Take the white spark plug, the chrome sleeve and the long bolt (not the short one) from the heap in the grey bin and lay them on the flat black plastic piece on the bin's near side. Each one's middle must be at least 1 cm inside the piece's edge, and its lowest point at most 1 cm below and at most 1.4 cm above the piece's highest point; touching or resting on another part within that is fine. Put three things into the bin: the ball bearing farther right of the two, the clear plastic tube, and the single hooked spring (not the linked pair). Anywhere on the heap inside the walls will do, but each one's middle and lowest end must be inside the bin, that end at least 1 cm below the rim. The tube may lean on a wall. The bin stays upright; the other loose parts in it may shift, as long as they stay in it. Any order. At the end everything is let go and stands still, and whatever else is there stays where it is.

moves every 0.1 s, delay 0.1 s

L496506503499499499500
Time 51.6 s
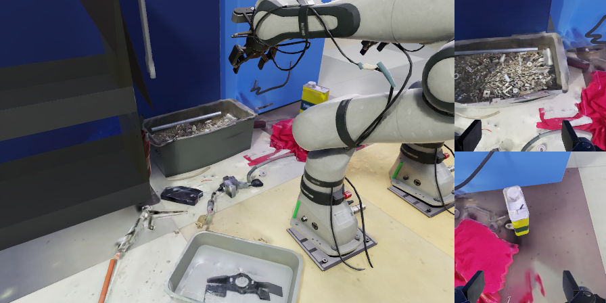C533 R639582569480588543589498545089e696535429 L514580506478587544590501544089e602533383

L491513506498498497500
L481527515495495493482
L474536521493492489482
L471539524490490487467
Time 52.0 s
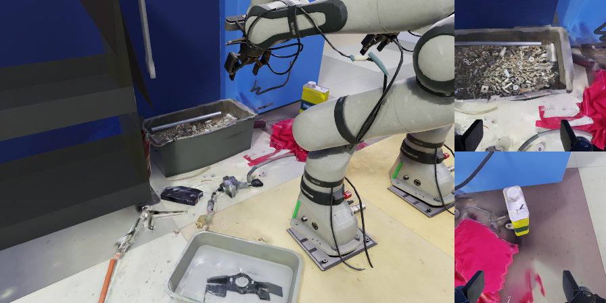C533 R639582569480588543589498545089e696535429 L509589509482591538587496549082e596525391

L472536523489488486477
L475532520488488486470
L476532519488488486479
L476532519487487487474
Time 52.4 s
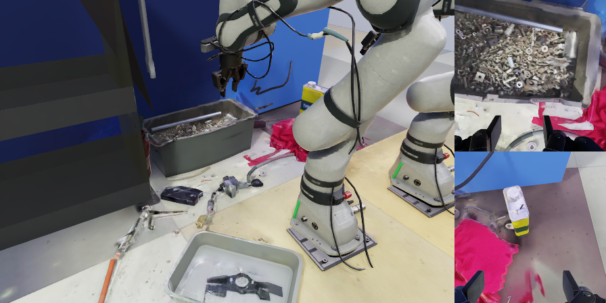C533 R639582569480588543589498545089e696535429 L498605518497598520575489565046e577508418

L476532519487488488484
L475534520486488489484
L474536521486487489490
L473537522486489491500
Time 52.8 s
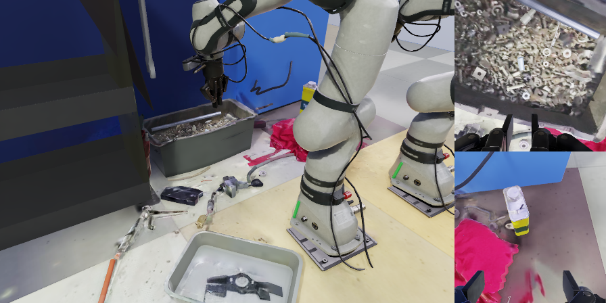C533 R639582569480588543589498545089e696535429 L488621525512599501559491581023e557507444

L472536523487491492500
L480525516492494495500
L486515511496496497500
L496503504
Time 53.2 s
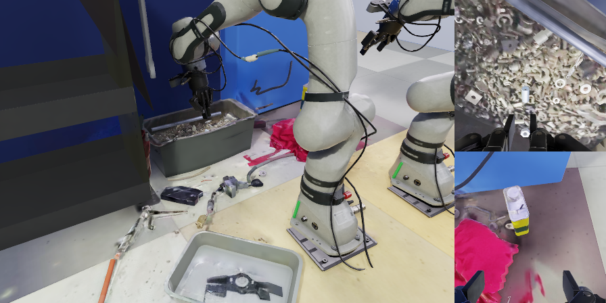C533 R639582569480588543589498545089e696535429 L478635532523597488548499588021e541516465

L500500501
hold
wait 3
L499506501501501501500
L498512502502502503500
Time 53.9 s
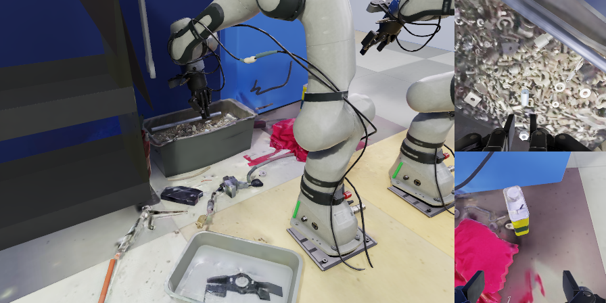C533 R639582569480588543589498545089e696535429 L477636533523597488547499588021e540517466

L497525502503502505500
L497532501503503507500
L498528499502502505500
L500518499
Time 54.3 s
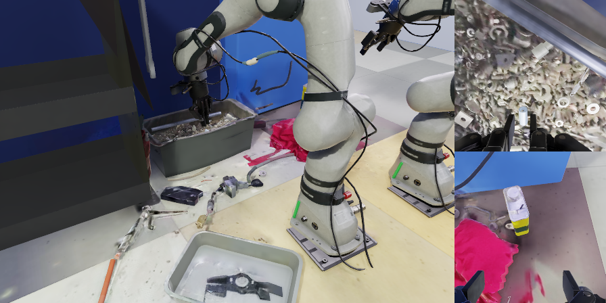C533 R639582569480588543589498545089e696535429 L476646534516598491550500587021e540518467

L500508500
L499507501
L500505501
L500503501
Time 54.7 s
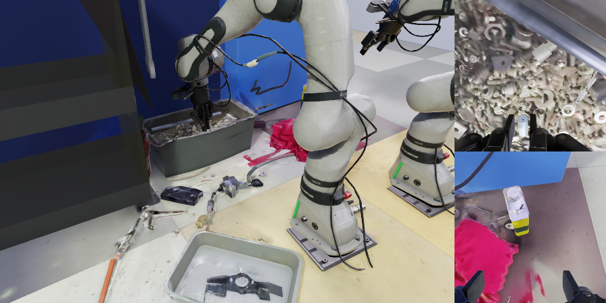C533 R639582569480588543589498545089e696535429 L477650533515598491550500586021e539519468

L500500500500500500478
L500500500500500500478
L500500500500500500481
L500500500500500500489
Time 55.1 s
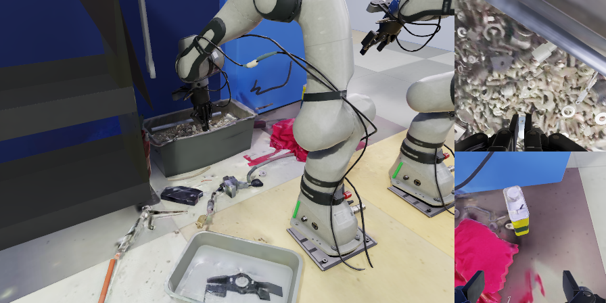C533 R639582569480588543589498545089e696535429 L477650533515598491550500586011e539519468

L500493499500500500489
L501485499500500500489
L502470496
L502461494500502500490
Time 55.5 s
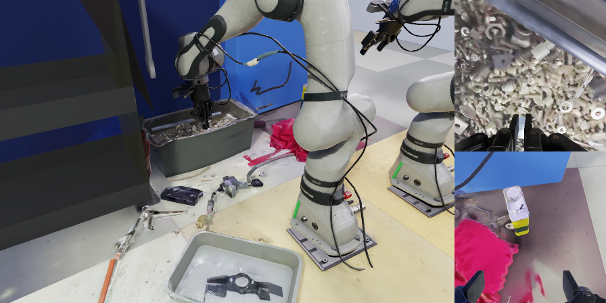C533 R639582569480588543589498545089e696535429 L477646533515598492550499586011e540517466

L501463485500507501490
L500470477500512502490
L500484476499510502490
L500490481499508501490
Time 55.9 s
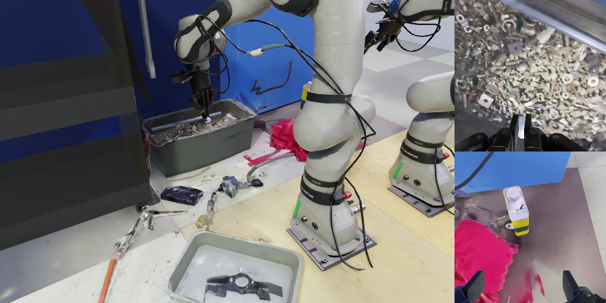C533 R639582569480588543589498545089e696535429 L477632527513599490560500580011e546512459

L500497491500505500490
L499499497
hold
hold
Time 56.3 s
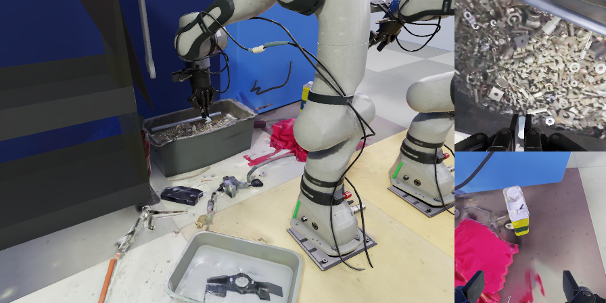C533 R639582569480588543589498545089e696535429 L477630523512599489564501577011e548511455

hold
L500498493500502501490
L500495485500505501490
L499492466499513502490
L497491454499519502490
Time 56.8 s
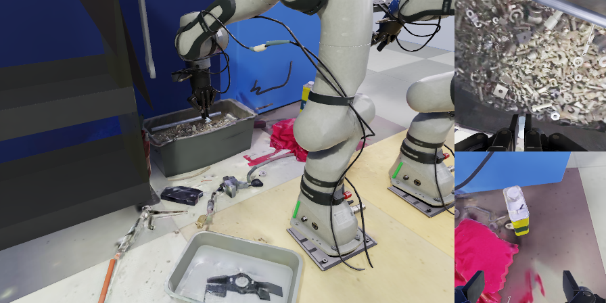C533 R639582569480588543589498545089e696535429 L477629519510599488570501572011e550510452

L497500446498525503490
L496508445498531503490
L495522446496536503490
L493529447495538502490
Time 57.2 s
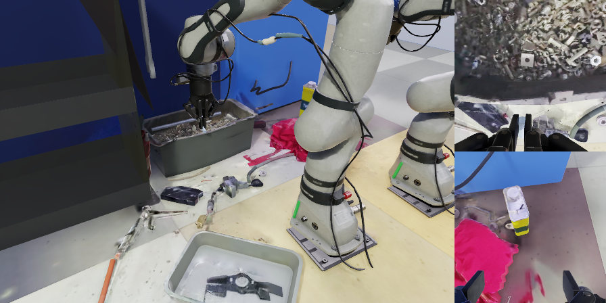C533 R639582569480588543589498545089e696535429 L476630497501598482593506536011e556506442

L491536451493539502490
L490537454492539502490
L488538452491538501490
L486541450490537500490
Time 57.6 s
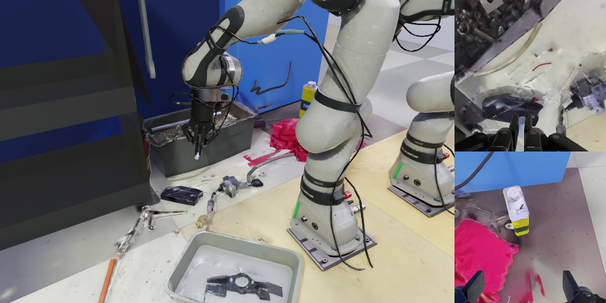C533 R639582569480588543589498545089e696535429 L473645476487596475597507476011e556506438

L486543456491530500490
L489543465492524500490
L493534482495514500490
L495526493498506501490
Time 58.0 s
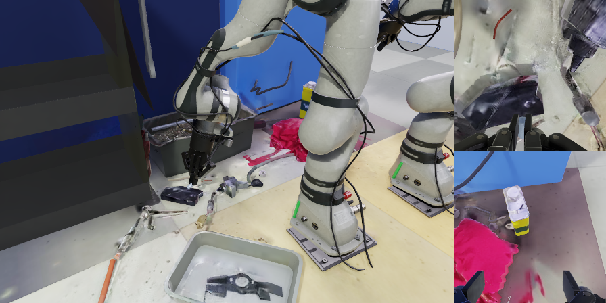C533 R639582569480588543589498545089e696535429 L470663459477593470579500439011e546509443

L496514500
L498510499
L498504500
L498502500
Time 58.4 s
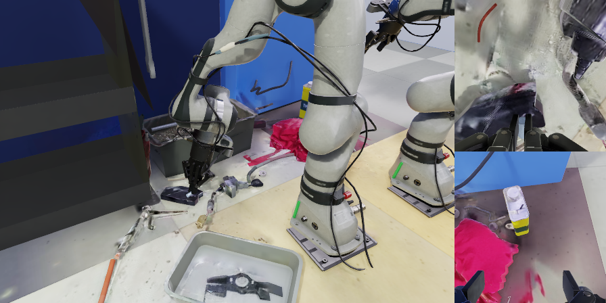C533 R639582569480588543589498545089e696535429 L469669458475592470577500436011e540512447

L498501500500500500514
L499501500500500500512
L499500500500500500512
hold
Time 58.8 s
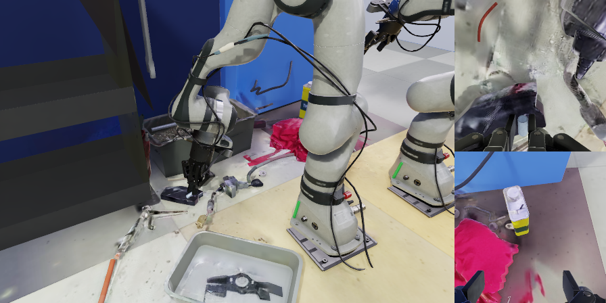C533 R639582569480588543589498545089e696535429 L469669458475592470577500436021e539512448

hold
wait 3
L502493503
L504485505
L513471511501494500500
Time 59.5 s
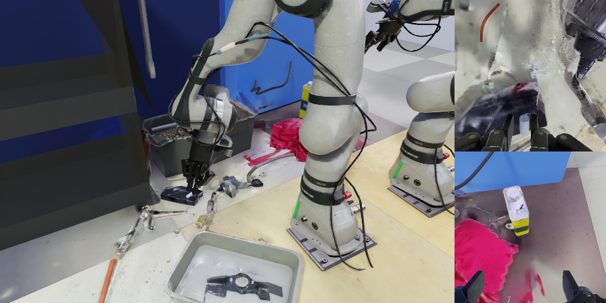C533 R639582569480588543589498545089e696535429 L469668459475592470577500436024e541511446

L520464514503488500500
L532467521504482500500
L539475523504478500500
L550488529505472500511
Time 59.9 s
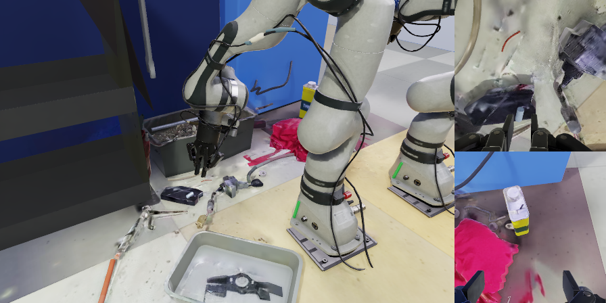C533 R639582569480588543589498545089e696535429 L478655466481594471589504454024e555506438

L555494531505467501511
L559502531504465501518
L558506530504464501510
L557510530502465501510
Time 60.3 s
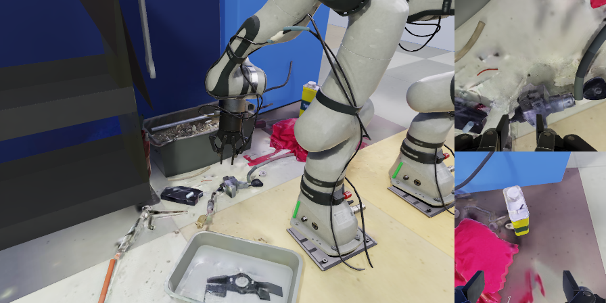C533 R639582569480588543589498545089e696535429 L501653479494596472600507504039e563505436

L557511528501467501500
L553512528500473501500
L548512525500479500500
L533509517499487500500
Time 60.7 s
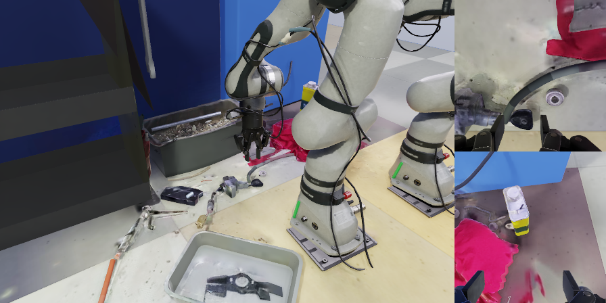C533 R639582569480588543589498545089e696535429 L524658492506596474588508547045e564506440

L521506511499493500500
L507502505500496501500
L502500501
hold
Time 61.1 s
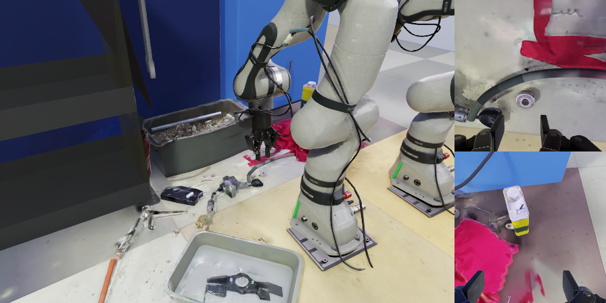C533 R639582569480588543589498545089e696535429 L532660496508596474583508556045e563506444

hold
hold
L501506497501503501500
L501512495503506501500
L502524494505510503500
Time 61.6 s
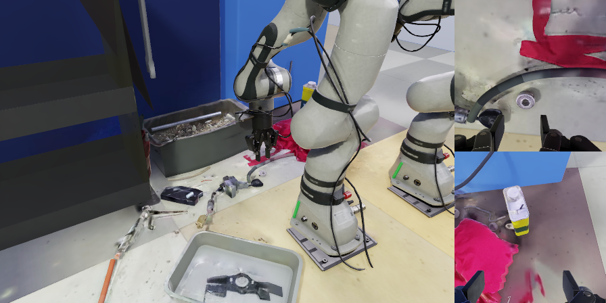C533 R639582569480588543589498545089e696535429 L532661495507597475584508554045e563506444

L501532494506512504500
L500529496504507503500
L498520498
L496510500
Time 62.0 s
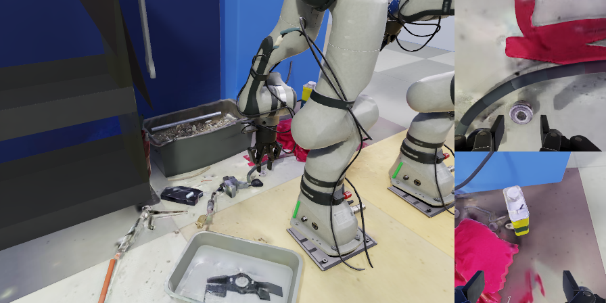C533 R639582569480588543589498545089e696535429 L533672493501598481590508544045e559507450

L498508500
L500506500
L499503500
L499500500500500500460
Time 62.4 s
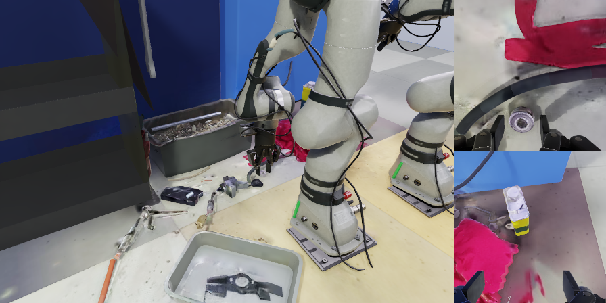C533 R639582569480588543589498545089e696535429 L533675493500598481590508544045e557508454

L499500500500500500460
L499500500500500500460
L499500500500500500467
L500494501500500500471
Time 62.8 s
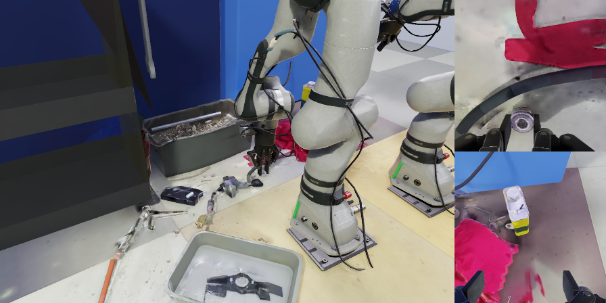C533 R639582569480588543589498545089e696535429 L533675493500598481590508544029e557508453

L500487502500500500471
L500474501500500500471
L501466501
L491458504
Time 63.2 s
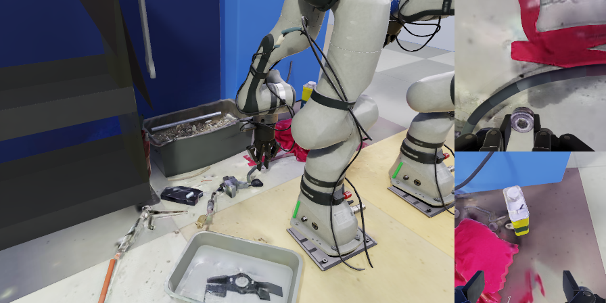C533 R639582569480588543589498545089e696535429 L532667494500598481589508544029e562507446

L481455507501501499490
L469454512502502498490
L464455513503504498490
L460459516503505498490
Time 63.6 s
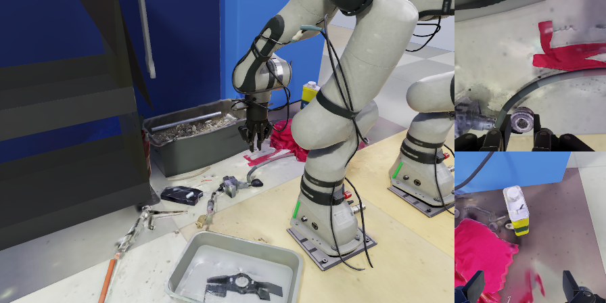C533 R639582569480588543589498545089e696535429 L522648498500599484591506542029e570505431

L459462517503505498490
L462471516503504498490
L466479516502504499490
L477489512501503499490
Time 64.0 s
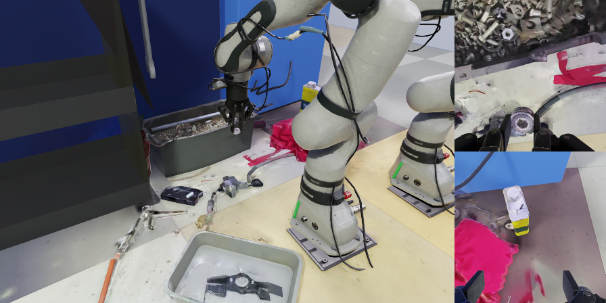C533 R639582569480588543589498545089e696535429 L505633504501599489593503536029e569505429

L485494508501502499490
L495498503
hold
hold
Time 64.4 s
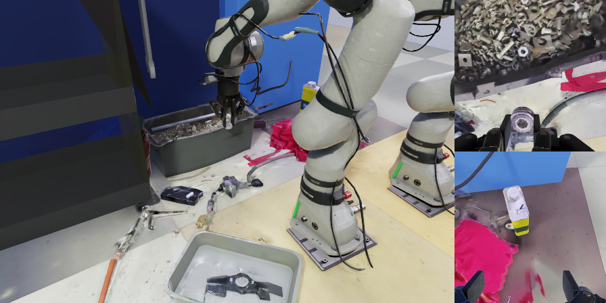C533 R639582569480588543589498545089e696535429 L500631507502600491594502534029e566505432

hold
L494498504
L487495507
L469495515501502500490
L458496519502504499490
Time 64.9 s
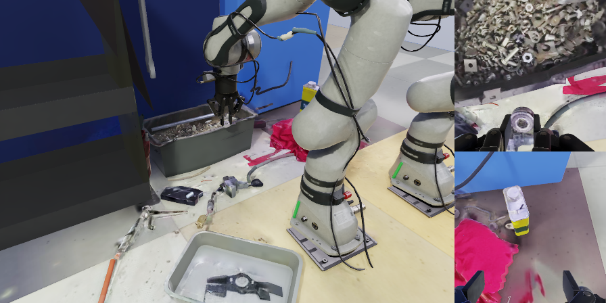C533 R639582569480588543589498545089e696535429 L496629509501600491594502533029e564506435

L448507525503505499490
L446515528503506499490
L447526529503506500490
L449531528503506500490
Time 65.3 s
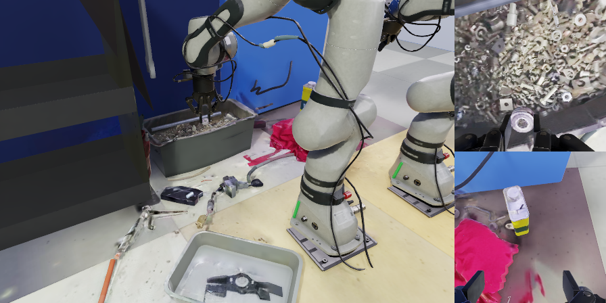C533 R639582569480588543589498545089e696535429 L475633519501600496597500525029e551509450

L457535524503506500490
L463537522503505500490
L479530514
L491524507
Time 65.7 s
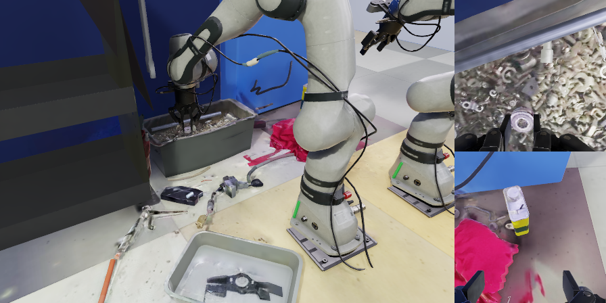C533 R639582569480588543589498545089e696535429 L458649528501600499598499518029e538518465

L499513501
L499509500
L499505500
L499502501
